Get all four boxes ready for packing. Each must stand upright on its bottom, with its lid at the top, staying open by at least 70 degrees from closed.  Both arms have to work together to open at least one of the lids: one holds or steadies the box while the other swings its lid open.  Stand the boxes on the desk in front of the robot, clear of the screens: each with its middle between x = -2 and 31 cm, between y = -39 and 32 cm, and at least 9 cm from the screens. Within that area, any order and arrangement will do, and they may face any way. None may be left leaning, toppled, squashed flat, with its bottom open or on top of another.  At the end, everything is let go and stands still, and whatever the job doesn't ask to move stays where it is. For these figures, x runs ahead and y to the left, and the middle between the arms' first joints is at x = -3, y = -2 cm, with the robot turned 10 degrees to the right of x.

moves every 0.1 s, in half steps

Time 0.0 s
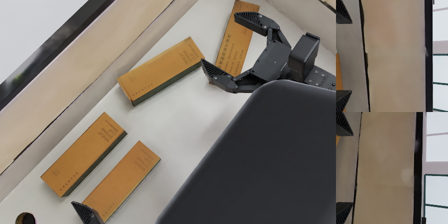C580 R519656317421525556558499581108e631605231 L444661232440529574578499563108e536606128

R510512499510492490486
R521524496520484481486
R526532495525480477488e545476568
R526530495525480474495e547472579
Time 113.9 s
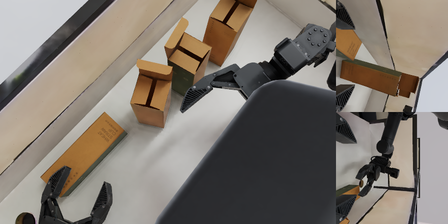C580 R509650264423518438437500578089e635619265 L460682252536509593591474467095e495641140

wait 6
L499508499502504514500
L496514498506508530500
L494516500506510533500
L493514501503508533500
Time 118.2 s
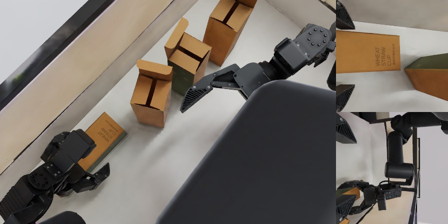C580 R509650264423518438437500578089e635619265 L457706263527588538574506433095e472648160

L507512504492500491500
L507510507492500491500
L504504504494500494500
hold
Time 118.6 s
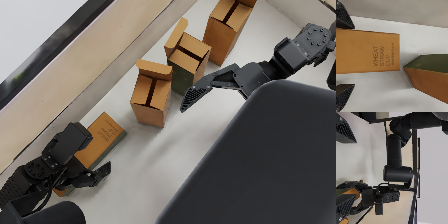C580 R509650264423518438437500578089e635619265 L458707263532589534574500432095e471648163

hold
hold
hold
L501500501501500499464
L500500500501500499464
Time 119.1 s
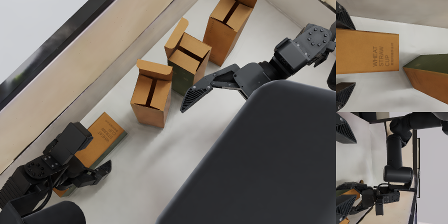C580 R509650264423518438437500578089e635619265 L458707264532588534574499432080e471648164

L499500499501500501470
L500500500501500501487
L500502500500500500493
L500502500500500500493
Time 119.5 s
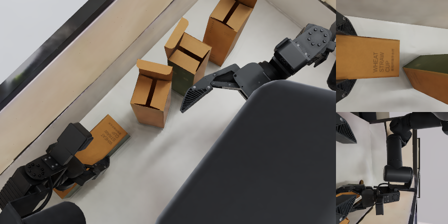C580 R509650264423518438437500578089e635619265 L458707264532588535574500432066e471648163

L499500499500500500493
L499500499
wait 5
L501494499503490497490
L503488497503480494490
L507486499504482493490
L506486500506486494490
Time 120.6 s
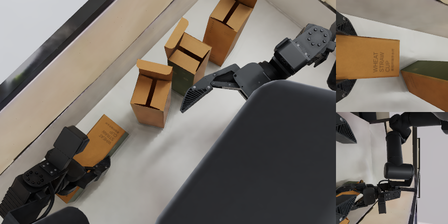C580 R509650264423518438437500578089e635619265 L458705263531587540581499441066e475649161

L507482499506476492490
L508476500509466489490
L508482500506480492490
L504492499502496496490
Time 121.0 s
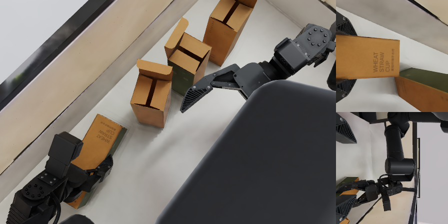C580 R509650264423518438437500578089e635619265 L459703262528583547589496454066e482650159

L500496503
L500496503
L500496503
L500496503
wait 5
L504490499504484496490
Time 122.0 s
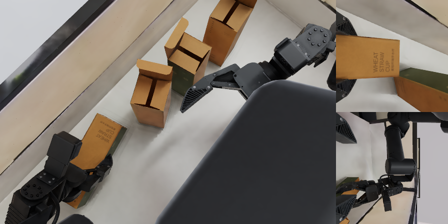C580 R509650264423518438437500578089e635619265 L459702263528583549590496456066e483650159

L506480497507468490490
L513478493507464485490
L510476493507464485490
L511476495507464485490
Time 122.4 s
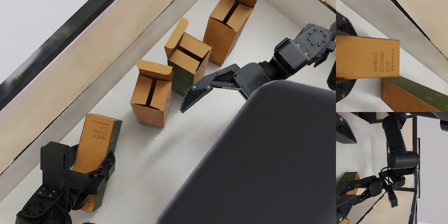C580 R509650264423518438437500578089e635619265 L461696262522577560597488479066e496651159

L511476495507466485490e550496494
L511478495507466485490e543494493
L510478493506466483490
L514478495505466482490
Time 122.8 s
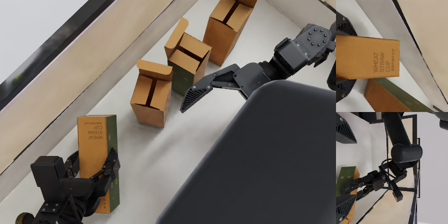C580 R509650264423518438437500578089e635619265 L463691262515571568597477503066e507650159

L513476496505466482490
L514478498506466480490e552490511
L513480496506466480490e549488511
L513482493503468480490
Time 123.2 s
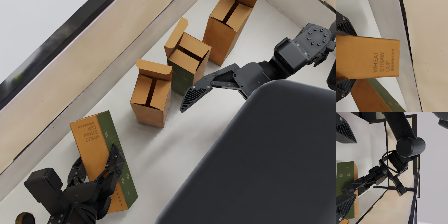C580 R509650264423518438437500578089e635619265 L466687261507567574589463525066e517648162

L516482496503468477490
L516482496502470476490
L509484489501470477490
L509486489499468476490
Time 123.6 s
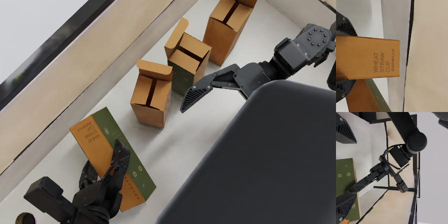C580 R509650264423518438437500578089e635619265 L469683263503564577576449539066e520647161

L513488485498464472490
L517490483495462466490
L519488482494460462490e509480463
L519492479493460457490e514478465
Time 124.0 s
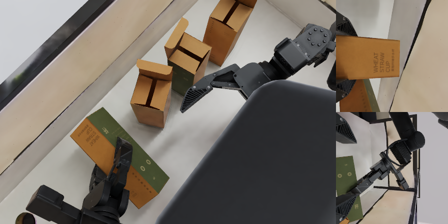C580 R509650264423518438437500578089e635619265 L472680262499564577558438553066e522645157

L523498478491462456490e519478471
L526508481491468459490
L529510489492476466490
L527506494491480467490e508488482
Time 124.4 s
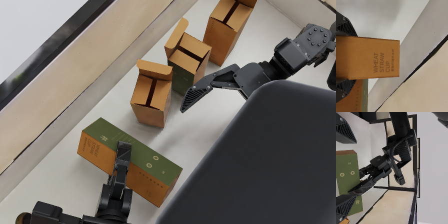C580 R509650264423518438437500578089e635619265 L476680259500568573525429566066e526641155

L530506494491482467490e499488479
L529510492490484469490
L529512492490484466490
L527512494488484464490e489496483
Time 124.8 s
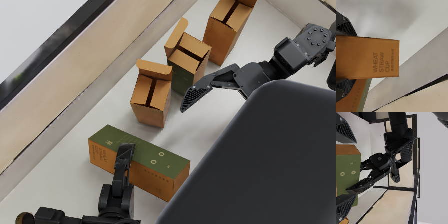C580 R509650264423518438437500578089e635619265 L481681258508572569499431573066e527640153

L527512494487484466490e480496473
L531514492487488466490
L530512494487488466490
L524514494487488466490e478504488
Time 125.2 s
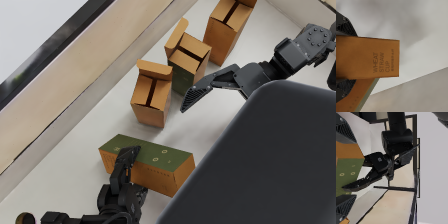C580 R509650264423518438437500578089e635619265 L486683257519575563474442577066e525640152

L524510496490490466490e464504479
L526514489485492467490
L523512492485492467490
R493488490501496499500 L521510496488490464490e468510495
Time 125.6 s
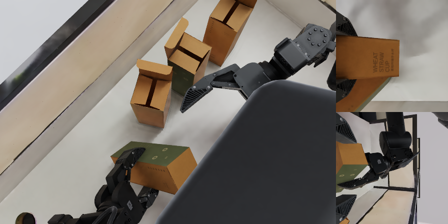C580 R509650264424518438437500578089e634619265 L491685255534574558455459579066e521642151

R486476480504492496500 L520510498488490464490e455508485
R481474477506492497500 L520512492487494466490
R477480478504494499500 L520508495487494466490
R474490478 L516504496488492464490e469510499
